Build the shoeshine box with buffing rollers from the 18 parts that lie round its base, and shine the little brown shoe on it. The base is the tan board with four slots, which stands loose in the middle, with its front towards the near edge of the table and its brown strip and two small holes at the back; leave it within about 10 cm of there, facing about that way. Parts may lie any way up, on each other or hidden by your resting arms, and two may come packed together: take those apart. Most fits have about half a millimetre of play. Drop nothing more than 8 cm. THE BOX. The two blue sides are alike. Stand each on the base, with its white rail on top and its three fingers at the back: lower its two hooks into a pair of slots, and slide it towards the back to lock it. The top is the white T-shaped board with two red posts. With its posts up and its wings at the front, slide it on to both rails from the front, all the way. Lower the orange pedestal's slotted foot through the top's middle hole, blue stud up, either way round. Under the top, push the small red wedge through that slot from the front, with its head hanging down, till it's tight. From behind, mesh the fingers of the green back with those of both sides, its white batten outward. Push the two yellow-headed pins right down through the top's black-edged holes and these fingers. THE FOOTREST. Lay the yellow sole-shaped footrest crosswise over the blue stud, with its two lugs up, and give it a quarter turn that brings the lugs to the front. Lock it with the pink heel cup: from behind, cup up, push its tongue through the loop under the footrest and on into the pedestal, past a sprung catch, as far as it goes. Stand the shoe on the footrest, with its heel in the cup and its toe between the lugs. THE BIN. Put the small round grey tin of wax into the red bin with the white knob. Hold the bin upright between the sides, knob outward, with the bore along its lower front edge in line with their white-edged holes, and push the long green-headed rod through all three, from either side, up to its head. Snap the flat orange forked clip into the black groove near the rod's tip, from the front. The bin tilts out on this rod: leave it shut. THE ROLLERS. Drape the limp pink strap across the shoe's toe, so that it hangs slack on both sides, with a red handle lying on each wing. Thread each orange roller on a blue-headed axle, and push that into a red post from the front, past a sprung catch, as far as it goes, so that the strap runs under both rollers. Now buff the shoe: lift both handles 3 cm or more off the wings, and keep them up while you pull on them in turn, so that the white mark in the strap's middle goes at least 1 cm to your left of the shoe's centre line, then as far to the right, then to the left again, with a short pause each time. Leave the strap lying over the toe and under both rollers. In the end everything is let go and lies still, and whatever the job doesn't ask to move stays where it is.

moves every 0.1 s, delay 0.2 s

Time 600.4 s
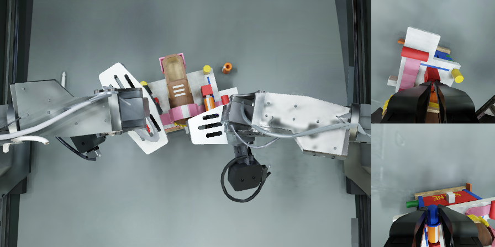C586 R510652254478598497596522515013 L482645270508598518553511416000

L479536490496500513500
R504500506500499501490 L482536490496500512500
R509500510500496501490 L484537489496500511500
R506502513 L486538489496500511500
R501501516 L489539488496500510500
R499501517 L488538488496501510500
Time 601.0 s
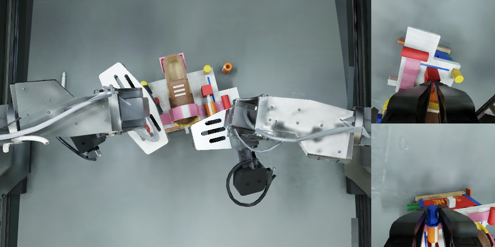C586 R511652253478597496596522519013 L482645270509598518553511416000

R499502518 L488538488496501510500
R498501524501503501490 L489538484495501510500
R498501529502505501490 L490538479495503510500
R499500532502507501490 L491539474495504510500
R501500536503508501490 L492539470495504510500
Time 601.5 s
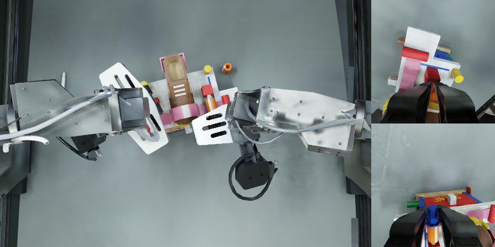C586 R511652255477597495595523520013 L482645270509598518553511416000

R502499537503508502490 L492539466495505510500
R503499542503509502490 L493539462494506510500
R503499541503508501490 L493539462494507510500
R503500541504508501490 L493539463494506510500
R503499540504508501490 L492539463494506510500
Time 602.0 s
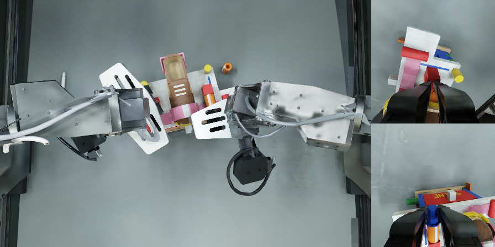C586 R510651257476597495595524518013 L483645270509598518553511416000

R503499539504508501490 L492539463494506510500
R504502527503505500490 L490538473495504510500
R505504515501503498490 L487538483495501511500
R505505506501501498490 L483536490496500512500
R504506498500500497490 L481531497496498512500
R502503500500500498490 L483529496496499511500
R500501503500500499490 L484528496496499510500
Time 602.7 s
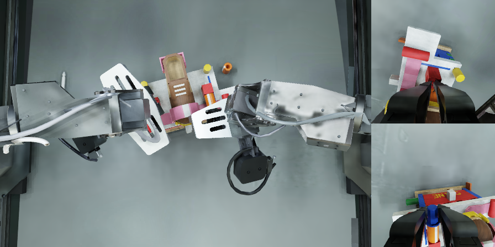C586 R510652257476597496595524519013 L483645270510598518553511416000

R500501505 L485528495496499510500
R500501505 L485529495497499510500
R500501505 L485529496497499510500
R500501506 L485529495497499510500
R500501506 L485528496497499510500
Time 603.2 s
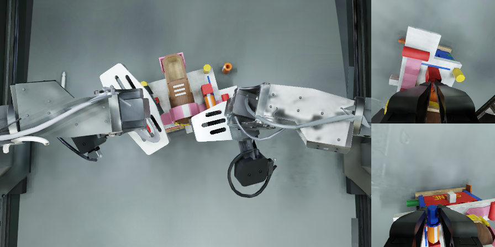C586 R511652256477597495595523520013 L483645270509598518553510416000

R500502506 L485529495497499510500
R500502505 L485529495497499510500
R499501505 L485529495497499510500
R500501505 L485529496497499510500
R500501505 L485529496497499510500
R500502505 L485529495497499510500
R499501506 L485528495497500510500
R500502505 L485529495497500510500
R499501504 L485529495497499510500
R500501505 L485529496497499510500
R499501506 L485529495497499510500
R499501506 L485528495497499510500
R499501505 L485528495497499510500
R499501505 L485529496497499510500
R500502505 L485528495497500510500
R500501505 L485528496497499510500
R500501505 L485528496497499510500
R500500505 L485528495497499510500
R500501504 L485529495497499510500
R501501504 L485528495497499510500
R500500505501500502490 L487531493497500510500
R500498506502498503490 L487534491496500510500
R499496514503500504490 L491536483496502509500
R497493521503502504490 L494537476496504508500
R498493526503504504490 L494537471495505509500
R498492532504505505490 L495537466495506509500
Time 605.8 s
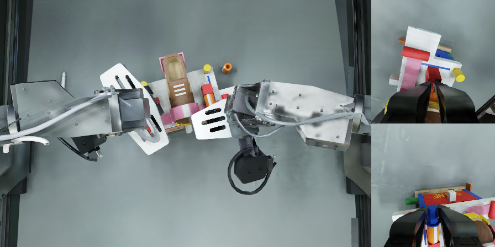C586 R510652257476597495595524521013 L483645270510598518553510416000

R499491540505507505490 L496537461495507508500
R500491547506509505490 L497537455494508508500
R500491544506509505490 L496537456494508509500
R500491542505508505490 L496537457494507509500
R500491542505508505490 L496537457494507509500
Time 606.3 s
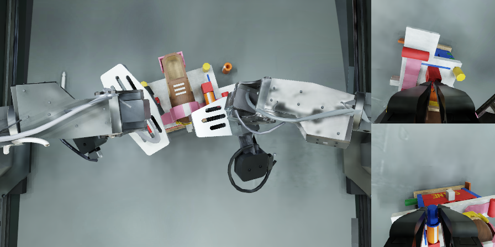C586 R510652258476597495595525520013 L483645270510598519552511416000

R499491541505508505490 L495537457493507509500
R499491540505508505490 L495537458493507509500
R499491539505508505490 L495537457493507509500
R500495525504505503490 L492537469494505509500
R501498510502502501490 L489537481495502510500
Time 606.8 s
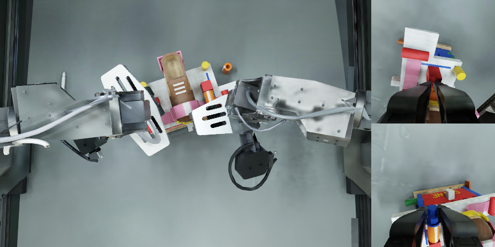C586 R510652259476597495595525521013 L483645270510598519552511416000

R500498499501500501490 L486533489495500510500
R500499489501498500490 L483529497496498511500
R499499491 L485528496496499510500
R499499494 L487525496496499509500
R498499494 L488525495496499509500
R499499494 L487526495497499509500
R499499494 L487526495497500509500
R499499494 L487526496497499509500
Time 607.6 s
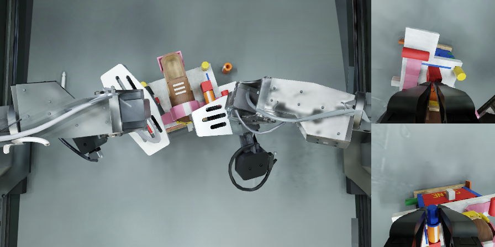C586 R510652259476597497595524521013 L483645270510598518553510416000

R498499494 L487527495497500509500
R498499493 L487525495497500509500
R498499494 L487526495497500509500
R498499494 L487526495497500509500
R499499494 L487526495497500509500
R498499494 L487526495497500509500
R499499494 L487526495497500509500
R498499494 L487526495497500509500
R498499493 L487527495497500509500
R499499494 L487527495497500509500
R499499494 L487527495497500509500
R498499494 L487526495497500509500
R498498494 L487527495497500509500
R498499494 L487527495497499509500
R499499494 L487527495497500509500
R499499494 L487525495497500509500
R498498494 L487526495497500509500
R498498494 L487527495497500509500
R499499494 L487527495497500509500
R499500494 L487527495497500509500
R499500494 L487526495497500509500
R500500500 L495514498498499504500
R501500505501500500490 L503501501499499498500
R501500505 L501502500
R501500504 L499506500
R501500504500500500514 L498505500
R501500504500500500508 L498504499
R501500503500500500506 L498504499
R501500503 L498503500
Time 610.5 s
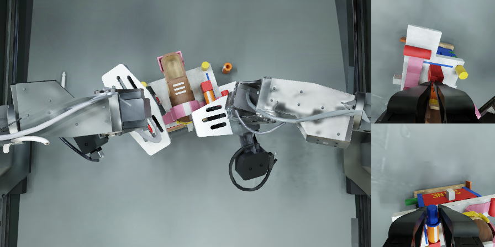C586 R511652259476597497595524522018 L484645270512598517553509416000

R503489505 L498490500
R505476507501502500500 L498476499500500501500
R508464507 L482478500501492501500
R510456508 L467484499502484502500
R515468524492510500500 L450503499503476502535
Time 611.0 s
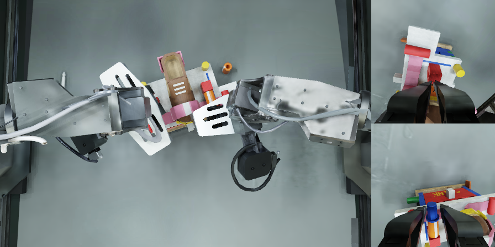C586 R512648259477597497595523522021 L483641270510598517555509417000

R519482540483517498500 L440519498504472502535
R521495552474523497518 L435527498505471501525
R521502553469525497518 L434529498506471500506
R519508548466524499510 L433530498506472499500
R518510546464522502500 L433531498507472498500
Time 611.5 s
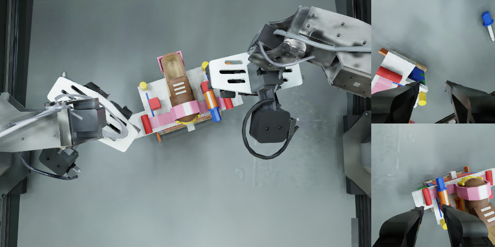C586 R518639273478595480597523498033 L460644270501597525584513447034

R516516543463521504500 L433530499507473496500
R515521544463520505500 L433530499507475495500
R514532540466518504500 L439534501506479494500
R513539536468516503500 L445539503505482494500
R508543526474513503500 L464538505503489496500
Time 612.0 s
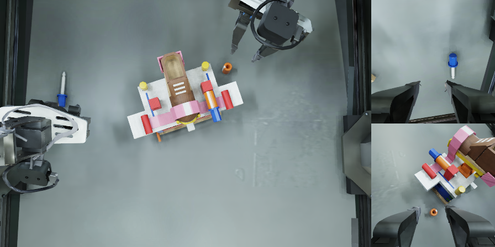C586 R524646294463574443590512457038 L432656269497594534599507489034

R504544518479510503500 L480536506501495500500
R497536503488506502500 L490524505
R493527491493502501500 L492514502500499503500
R494513490497501501500 L493505501
R497505492 L496501501501500502500
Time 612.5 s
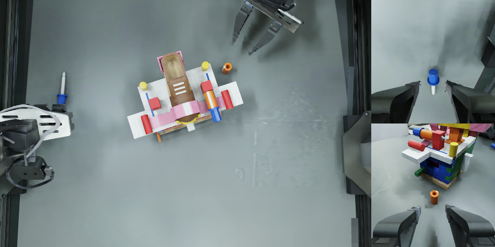C586 R526665303451552430581497442038 L422668271499593537600500502034

R498499497499500500500 L496501500
R499498499500500500500 L496501500
R499497499 L496503499
R499497499 L496503499
R500498500 L497504499
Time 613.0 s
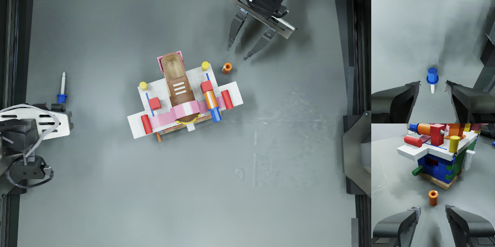C586 R525667301451551429581497442038 L422667271500593537600500502034

R500497500 L496503499
R500497500 L496503499
R500497500 L496504499
R500497500 L496504500
R500497500 L496504500
R500497500 L496504499
R500497500 L496504499
R500497500 L495504499
R500497500 L495504500
R500498500 L496504500
R500497500 L496504499
R500497500 L496504499
R500498500 L496504499
L496504499
R500497500 L496504499
R500498500 L496504499
L495504499
R500498500 L496504499
R500498500 L496504499
L496504499
L495504499
L496504499
R497507491499500498500 L493515503500500504500
R493515482 L490525506500500505500
R490519476 L490530507500499505500
R488519476 L491529508500498504500
R490516480 L492525507500499504500
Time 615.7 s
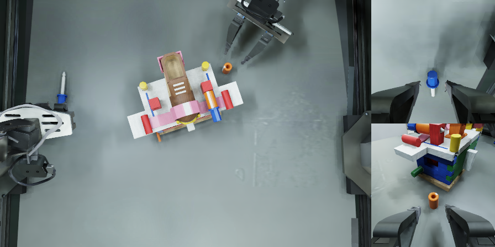C586 R523669298452552429581496442038 L422671272499593538600501501034

R492515484 L491522506500500504500
R497512490 L490515503499500503500
R501509494 L490510501499499503500
R502507498 L493506500499499502500
R501505500 L495504500
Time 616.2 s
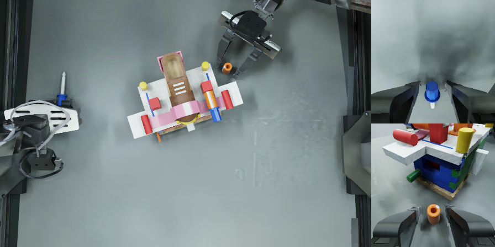C586 R518673292452552429581496442038 L422678275498592538600501501035

R501505500499500499462 L495505499499500502465
R501505500500500499462 L495505499500499502465
R501505499500499499476 L495505499499499502478
R501505500500499499484 L495505499499500502486
R501505500500500499484 L495505499499500503486
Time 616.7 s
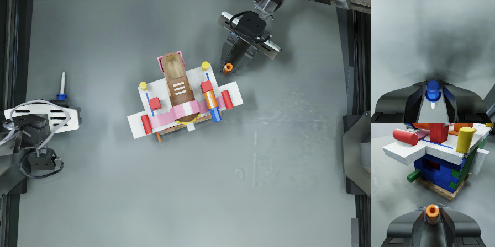C586 R518673292452552429581496442017 L422678275499592538600501502015

R501505499499500499484 L494505499499500503486
R501506499 L495504499
R501505500 L494504499
R502491499 L494492499
R503476498 L494479498
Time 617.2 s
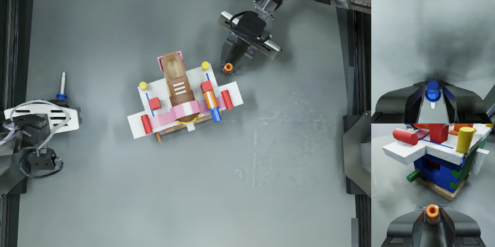C586 R518673292452552429581496442017 L422678275499592538600501501015

R504457496505498501490 L505464492501508498490
R504445494509497503490 L515456485503516493490
R505440490516495506490 L528457474504527488490
R505440487520494508490 L536460468505532486490
R505446477526489508490 L541466464507534490490
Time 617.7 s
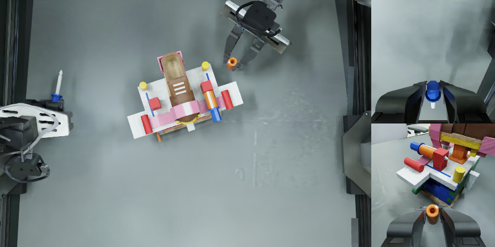C586 R519654291452557433583504444017 L426663271513591540598493484015

R505454468529485508490 L543469462508534494490
R505471453531478506490 L545475460511534499490
R504486445531474503490 L546479460513534503490
R503500441530470502490 L548486459516533506490
R503507440529467502490 L550489458518531506490
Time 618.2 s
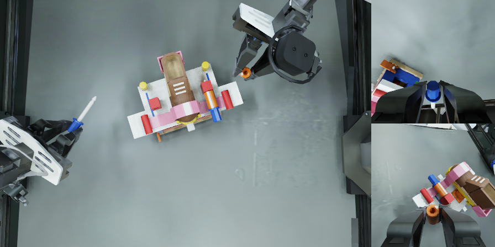C586 R521634273458577451591533475017 L446649255542584536576490435015

R503511443527467503490 L550493457518530506490
R502511444526466504490 L550493457519529505490
R502511446525465505490 L550494457518526503490
R501511446524464506490 L551494456517524502490
R500510446523463508490 L551496456516522501490
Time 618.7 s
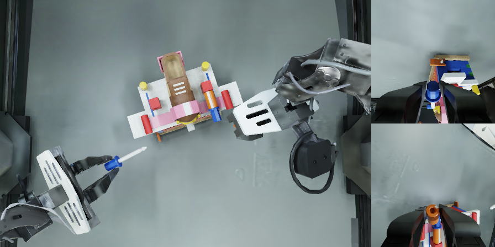C586 R523636247472590467587538532017 L466645238551578536543512411015

R500510446523463509490 L551497456516520501490
R499510446522463510490 L548498458514518500490
R498510445521462511490 L545500460512515500490
R495509448519465511490 L536500468509511499490
R492509451518467511490 L528500476507509499490
